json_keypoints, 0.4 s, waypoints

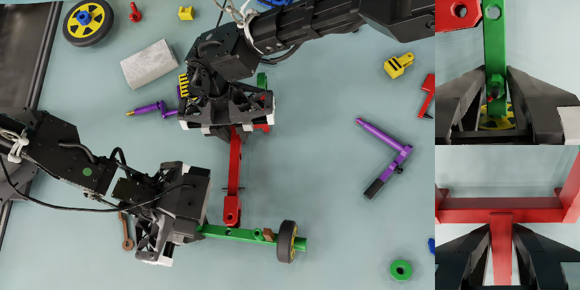R 30 -20 30, -16 1 -99, 5 -100 -2, 15. L -132 29 41, -11 -35 -93, -99 8 8, 15. Camera -244 -205 707, 34 29 -89, 10 -96 -27
{"right": {"points": [48.9, -20.9, 148.9, 29.0, -2.4, 30.8, 30.8, -37.3, 30.1]}, "left": {"points": [-119.0, 70.2, 152.4, -149.3, 30.2, 42.0, -114.2, 27.2, 39.1]}}

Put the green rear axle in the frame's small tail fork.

{"right": {"points": [41.7, -19.7, 149.1, 21.1, -8.7, 30.9, 22.2, -28.6, 30.6]}, "left": {"points": [-130.3, 73.0, 152.5, -153.9, 32.7, 41.5, -134.0, 30.6, 39.8]}}
